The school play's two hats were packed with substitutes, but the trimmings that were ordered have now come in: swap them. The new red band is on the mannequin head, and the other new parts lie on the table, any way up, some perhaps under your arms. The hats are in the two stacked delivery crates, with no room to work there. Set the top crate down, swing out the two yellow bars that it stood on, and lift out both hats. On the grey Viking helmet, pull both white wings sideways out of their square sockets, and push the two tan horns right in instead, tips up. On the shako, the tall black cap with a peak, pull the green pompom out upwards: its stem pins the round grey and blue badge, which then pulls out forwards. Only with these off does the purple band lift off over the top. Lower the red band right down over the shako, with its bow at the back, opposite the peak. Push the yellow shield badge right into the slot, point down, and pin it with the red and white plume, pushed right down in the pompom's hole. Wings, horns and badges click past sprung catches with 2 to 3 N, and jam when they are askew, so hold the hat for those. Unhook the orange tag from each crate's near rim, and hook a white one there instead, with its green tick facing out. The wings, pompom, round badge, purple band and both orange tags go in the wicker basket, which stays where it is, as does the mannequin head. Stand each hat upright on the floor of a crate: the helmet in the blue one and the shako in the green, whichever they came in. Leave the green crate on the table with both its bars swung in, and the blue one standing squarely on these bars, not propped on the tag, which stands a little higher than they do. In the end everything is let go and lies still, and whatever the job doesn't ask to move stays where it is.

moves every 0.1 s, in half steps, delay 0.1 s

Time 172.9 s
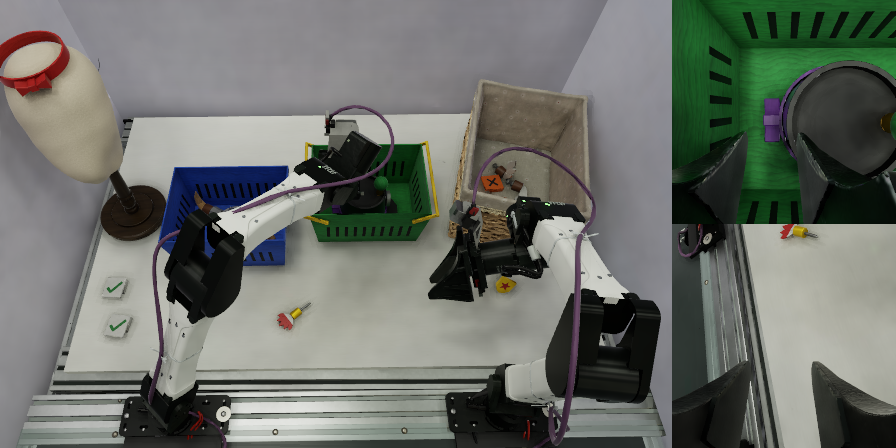C558 R540695339407536501520549585043 L499707405498564577600502501035

hold
R496476517507500499500 L507508502
R492454536514500498500 L512514505500500497500
R491432556523500496510 L515516508
R488416567530498495510 L516518509499498496500
R486418566530498495507 L519522510
R488424564529498493500 L518526511
R489432563526498493500 L518528514499500499500
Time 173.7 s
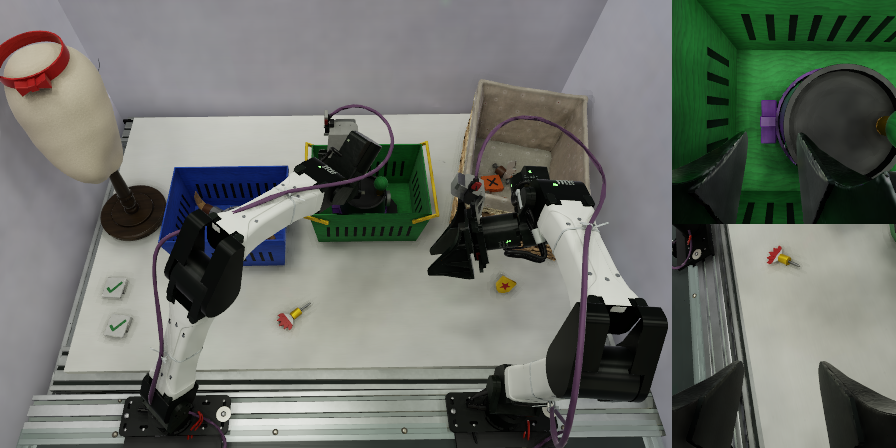C558 R538682348407537506521538590052 L499706406498564577600500503035

R490444560523500493500 L518532514
R493458555519500494500 L518532514
R496478541513500494500 L516530512
R492482539515500492500 L514530512
R490486536513500491500 L514532512
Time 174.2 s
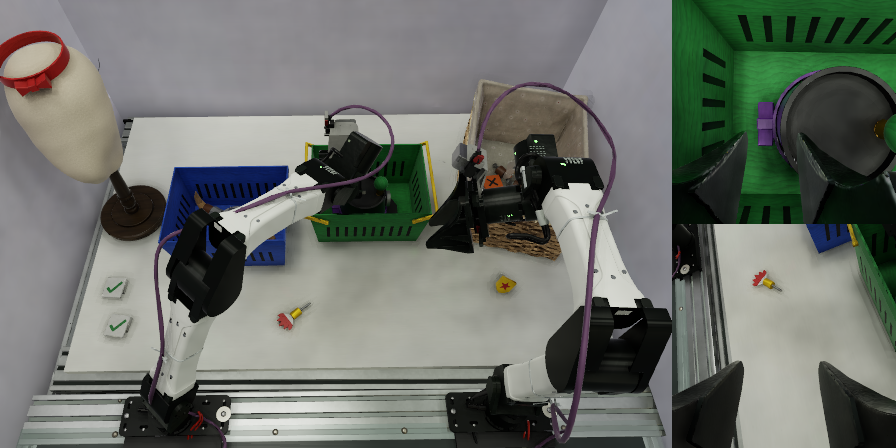C558 R537672354407537509521529593052 L500707406498564577600499503035

R488484538515500492500 L514532512
R489484539515500492500 L512534511
R492488539515500492500 L512536511
R491490538515500492500 L512536511
R492492536515500492500 L511536512
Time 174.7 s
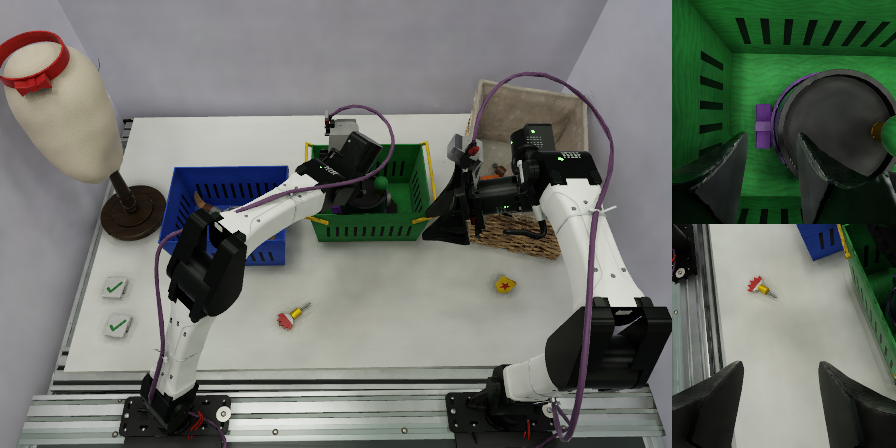C558 R535669357408537510521527594052 L500707407499563578600499503035

R494494532515500492500 L511540512
R497494530513502494500 L509540513
R497498527510502493500 L511538512
R499498525510500493500 L511538509
R499498523510500493500 L509536508
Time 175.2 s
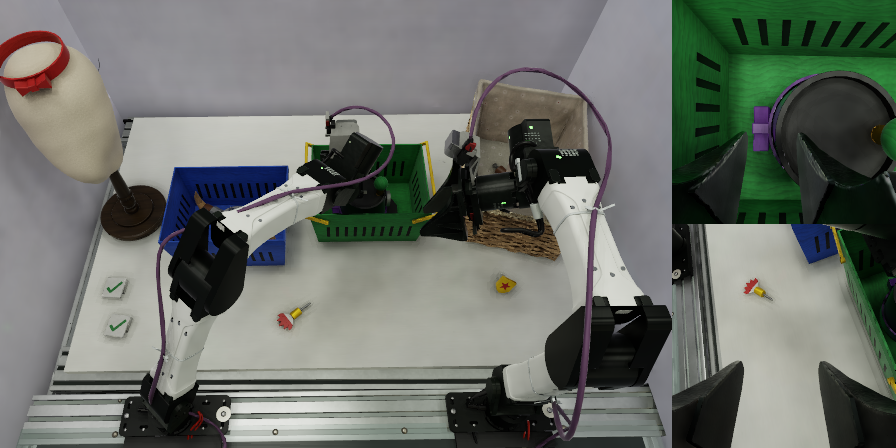C558 R534669358408538510521525594052 L501708407499563578600498503035

R499498523512500495500 L509536508
R499500520512500495500 L509536508
R501500516507500496500 L509536508
R501500510 L508532506497502503482
R500500506 L507516505499502501482
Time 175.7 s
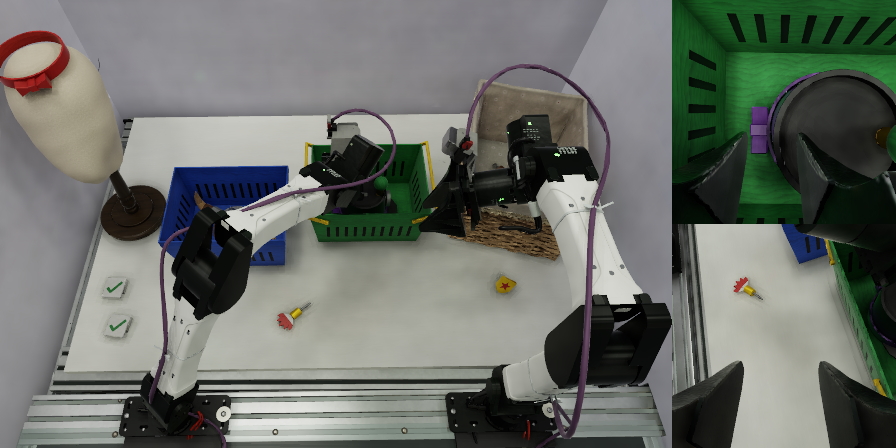C558 R534669361409539512521521595052 L501712408498564577600500503032

L507494505503500497487
L503492503
L501494501
L500494503
L499496501500500500483
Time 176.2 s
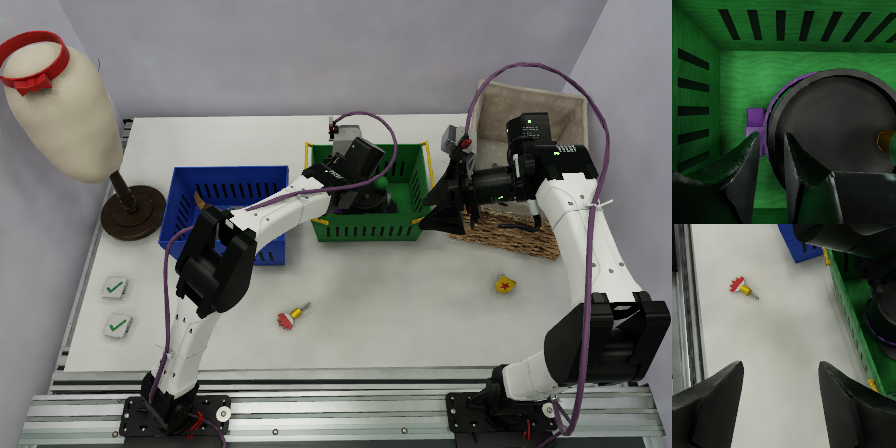C558 R534669362409540512522520596052 L502713408499564577600499502017

L499496501500500500483
L500498500500500500490
hold
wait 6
L500474500501502501496
L500448500504504502496
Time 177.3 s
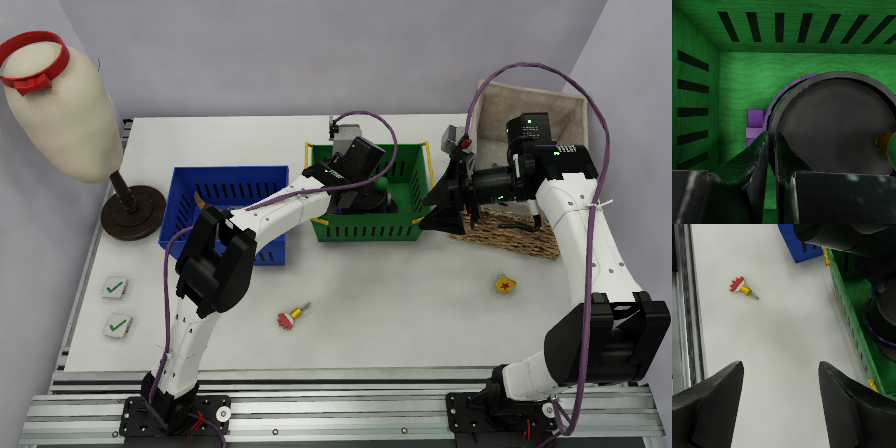C558 R534669362409540512522520596052 L502713408499564577600499502005

L500418500510506502496
L503392503516508499496
L503368503520510495496
L501344501523510493496
L501354501523508490496
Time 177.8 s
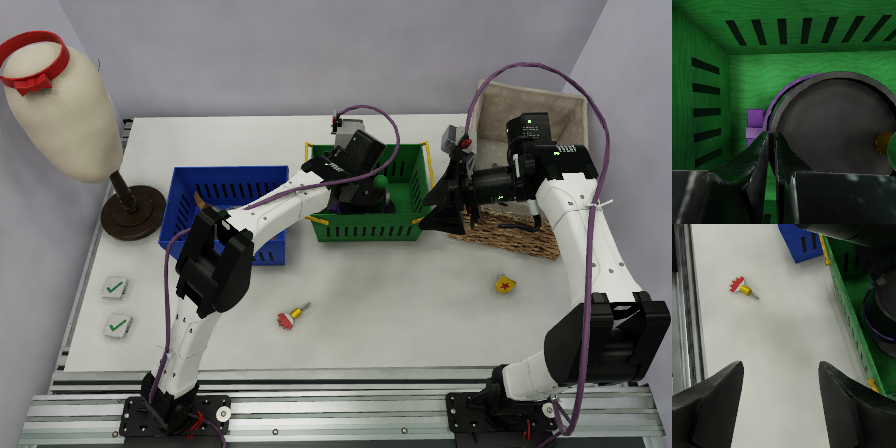C558 R534669362409540512522520596052 L501708408498565576600504498005

L501334499523506487496
L499326496524504484496
L499354496519504485496
L493356490515502484496
L488360484511500482496
